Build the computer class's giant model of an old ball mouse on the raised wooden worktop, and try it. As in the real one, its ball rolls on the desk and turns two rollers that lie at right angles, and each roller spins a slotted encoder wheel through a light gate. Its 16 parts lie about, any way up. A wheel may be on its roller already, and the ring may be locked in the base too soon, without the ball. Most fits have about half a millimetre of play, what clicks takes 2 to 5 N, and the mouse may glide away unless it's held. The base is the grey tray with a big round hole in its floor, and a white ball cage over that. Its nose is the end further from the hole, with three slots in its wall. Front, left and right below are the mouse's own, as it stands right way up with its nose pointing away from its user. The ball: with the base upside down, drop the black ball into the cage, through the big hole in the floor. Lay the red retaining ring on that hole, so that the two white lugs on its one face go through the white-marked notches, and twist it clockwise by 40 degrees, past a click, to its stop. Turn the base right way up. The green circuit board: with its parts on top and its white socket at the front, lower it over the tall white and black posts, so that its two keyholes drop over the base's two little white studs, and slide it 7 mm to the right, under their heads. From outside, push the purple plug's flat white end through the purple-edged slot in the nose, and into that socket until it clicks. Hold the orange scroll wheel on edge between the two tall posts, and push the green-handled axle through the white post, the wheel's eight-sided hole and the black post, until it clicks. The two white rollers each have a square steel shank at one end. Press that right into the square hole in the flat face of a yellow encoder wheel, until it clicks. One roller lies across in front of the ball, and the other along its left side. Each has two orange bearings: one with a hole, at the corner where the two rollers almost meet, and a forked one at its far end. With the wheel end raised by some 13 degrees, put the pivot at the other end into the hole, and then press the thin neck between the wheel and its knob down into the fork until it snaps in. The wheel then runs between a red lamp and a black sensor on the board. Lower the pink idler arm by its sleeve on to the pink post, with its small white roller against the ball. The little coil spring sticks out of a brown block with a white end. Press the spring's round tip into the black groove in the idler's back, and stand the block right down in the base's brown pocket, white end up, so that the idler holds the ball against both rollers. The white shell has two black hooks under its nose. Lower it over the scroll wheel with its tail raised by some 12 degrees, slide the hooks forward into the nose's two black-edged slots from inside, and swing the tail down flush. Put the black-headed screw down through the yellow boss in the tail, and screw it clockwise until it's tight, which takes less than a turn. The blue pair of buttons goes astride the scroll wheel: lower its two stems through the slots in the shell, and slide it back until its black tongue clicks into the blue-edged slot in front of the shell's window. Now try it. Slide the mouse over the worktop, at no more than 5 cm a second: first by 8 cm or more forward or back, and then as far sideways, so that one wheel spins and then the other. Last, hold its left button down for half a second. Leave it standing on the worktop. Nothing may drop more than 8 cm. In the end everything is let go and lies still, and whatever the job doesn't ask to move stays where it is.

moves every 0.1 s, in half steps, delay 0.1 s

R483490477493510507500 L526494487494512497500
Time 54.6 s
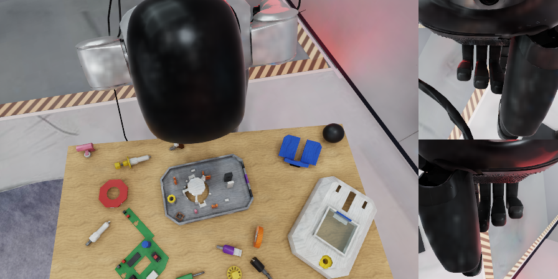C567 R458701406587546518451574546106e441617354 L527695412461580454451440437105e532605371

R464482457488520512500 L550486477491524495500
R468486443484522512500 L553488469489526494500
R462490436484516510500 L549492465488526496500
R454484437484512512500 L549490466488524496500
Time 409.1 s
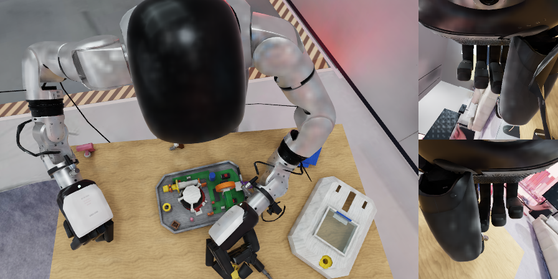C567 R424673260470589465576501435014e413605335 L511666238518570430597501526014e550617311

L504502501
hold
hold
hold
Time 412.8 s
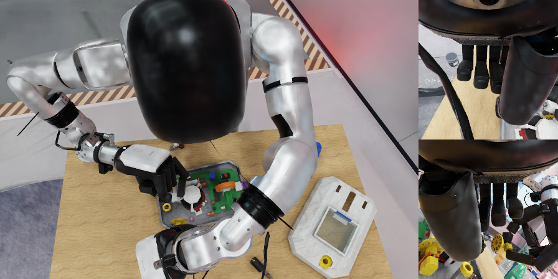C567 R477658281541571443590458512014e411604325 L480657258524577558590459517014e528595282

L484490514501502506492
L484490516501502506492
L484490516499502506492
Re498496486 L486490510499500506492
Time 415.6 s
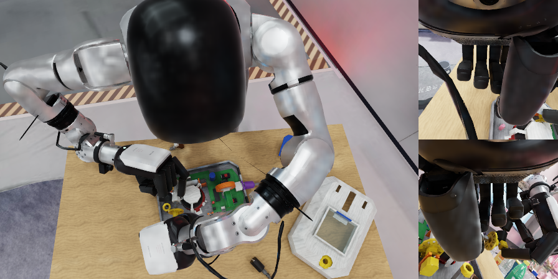C567 R477658281541571443590458512014e411604323 L478657263512581558595475516014e536599285

hold
hold
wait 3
L500498502498500498491
L500498502499498496491
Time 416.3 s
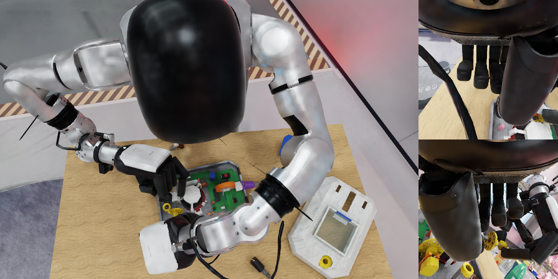C567 R477658281541571443590458512014e411604323 L478657263511581558596475516014e536599286

L501498504
L504502503
L501502504
L501502504
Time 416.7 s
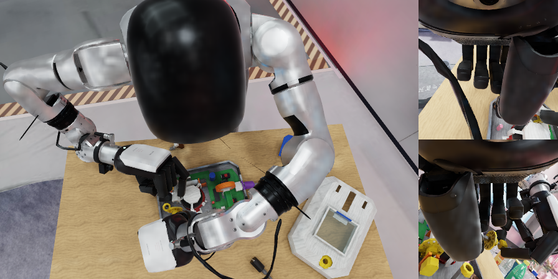C567 R477658281541571443590458512014e411604323 L477657264512581558595474517014e537599286

L501502506501500496491
L503502506501498492491
R500498498e500498488 L501502508500502502491
Re500498486 L499500508498504514491
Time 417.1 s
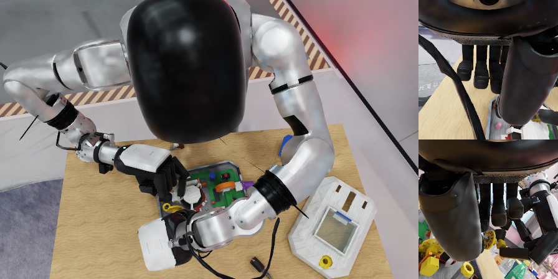C567 R477658281541571443590458512014e410603322 L478657264513580558595473518014e537599286

L497500510499504504491
R500496498 L499500508502500484491
R501496496 L501502506501500490491
R501496496 L501502508499502508491
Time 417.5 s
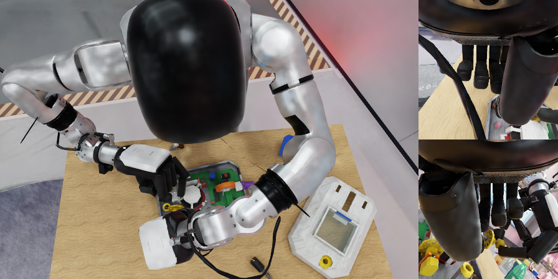C567 R477658281541571443590458512014e410603321 L478657265513581558594472518014e538599286

R501496496 L496500512499504510491
R501496496496500497492 L496500512500504500491
R501496494 L501502508501502494491
R501498496 L499502508
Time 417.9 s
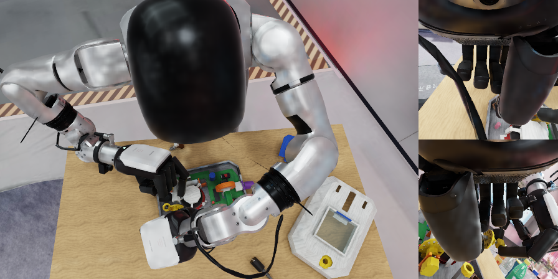C567 R477658281541571443590458512014e410603321 L478657265510581557595475519014e539600287

R501496496 L499502510
R499498496 L499502510
R501496496 L499502510
R501498496 L499502508
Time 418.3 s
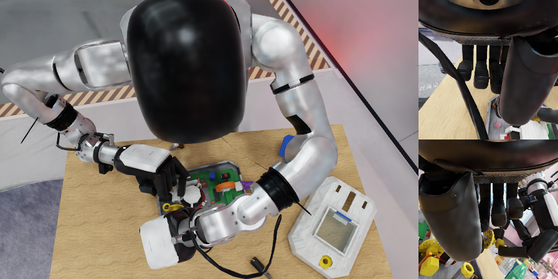C567 R477658281541571443590458513014e410603321 L478657265511581557595474519014e538600287

R501498496 L499502508
R501498496 L499502508
R499498496 L499502508
R499498496 L499502506
R499498496 L499502506
R499498496 L499502504
R499498496 L499502504
R501498496 L499502504
R501498496 L499502504
R499498496 L499500504
R501498496 L499500504
R501498496 L499500504
R499498496
R501498496 L499500504
R499496492 L497502510502502500491
R500494488496502499492 L496504516
R498492484496504499492 L495506522505504497491
R499490478494504499492 L494508529507504493491
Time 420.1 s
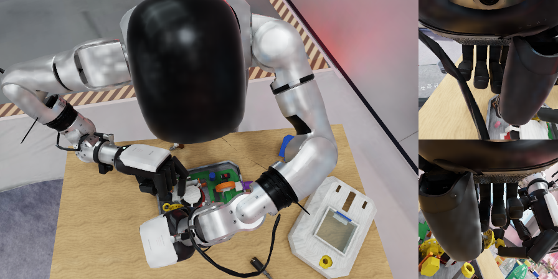C567 R477658282542571443590458513014e410603321 L478658265512581557594473519014e538599287

R498486473492506499492 L491508537510508503491
R498484467490506499492 L490508541508512513491
R497480461486508498492 L487508547510512512491
R496476455486510496492 L487508553512512502491
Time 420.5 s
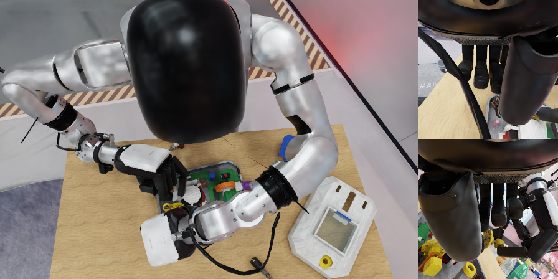C567 R477659282542572444590458513014e410603321 L478658266511581557595474519014e539600287

R496476455484510496492 L485508552513512492491
R494476453484510498492 L484508554514512488491
R494476453484510498492 L485508552513512494491
R494476455486510498492 L485506546512510500491
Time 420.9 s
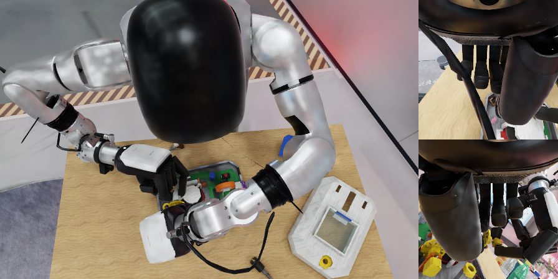C567 R477658281542571443590458513014e411604321 L478659268515580558593469518014e538600287

R495480461488510498492 L489504537510508501491
R495480461488510498492 L489506537510510501491
R495480461488510498492 L489506537510510501491
R495480461488508498492 L489504539510510503491
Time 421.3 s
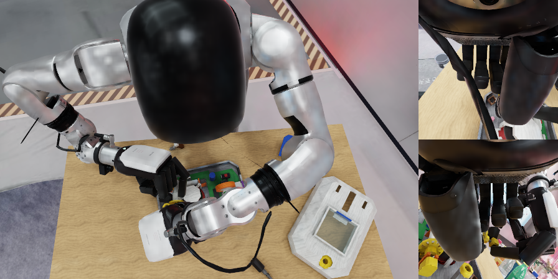C567 R477658281542571443590458513014e411604321 L478659268516579559593468518015e537600286

R495480463488508498492 L489504539510510503491
R495480463488508498492 L489504539510510503491
R495480461488510498492 L489506537510510503491
R495480461488510498492 L489506537510510503491
R495480461488508498492 L489506539510510503491
R495480463488508498492 L489506539510510503491
R495482463488508498492 L489504539510510503491
R500500500500500500492 L500500500500500500491
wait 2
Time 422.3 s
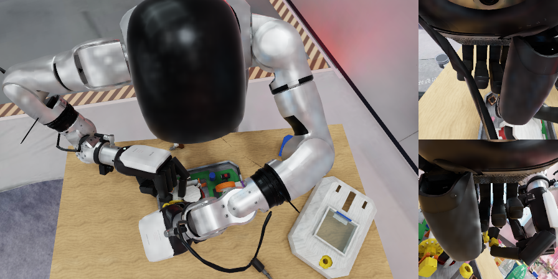C567 R477658281542571443590458513014e411604321 L478659268516579559593468518015e537600286

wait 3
L499502504
hold
hold
R499500496500500500514
R499498496
R499500496500500500527
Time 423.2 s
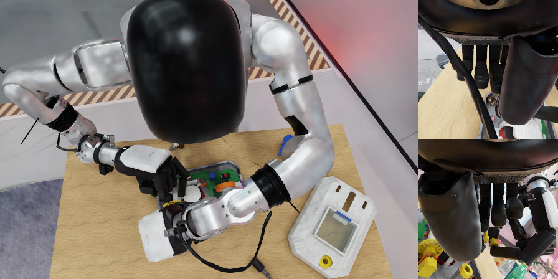C567 R477658281542570443590457513015e411604321 L478659268516580558593468518015e537600286

R500500498500500500520
R500500498500500500513 L499502504
R496504497500502502506 L501502504
R496504497500502502505 L501502504
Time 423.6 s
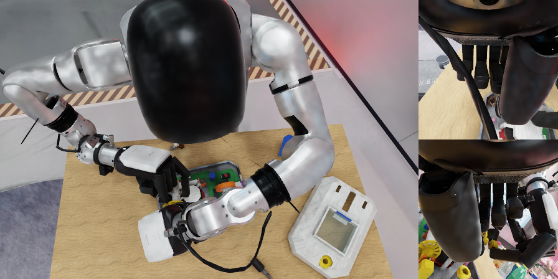C567 R477657281543570442589457514030e410603321 L477659268516580558593468518015e537600286

R496504497500502502505 L501502504
R496504499502502502505 L501502504
R495498507 L501502504
R494490517 L501502504
R489476533 L503502505
R490466545 L504502499
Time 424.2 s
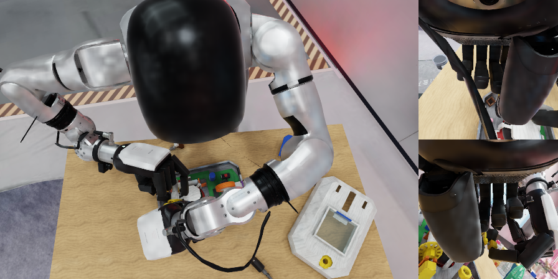C567 R476656281541570441590457512030e410602322 L477659270517579559593468516014e537600286

R476472555506506497500 L515474480495490503491
R463488563515514496500 L526444461489482507491
R455496560517520494500 L534426458487480508491
R445498559517524494500 L544450472486488514491
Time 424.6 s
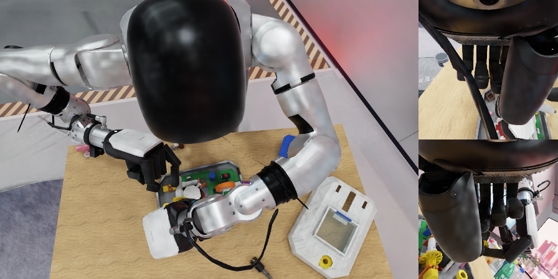C567 R470650286536569437590457504030e408596324 L481656270515579560593468519014e541599288

R439498564521526493500 L561478482487494520491
R450504558521520495500 L554492487487498518491
R448504555523520493505 L539508493486498514491
R442504556526524489505 L531526494484494512491
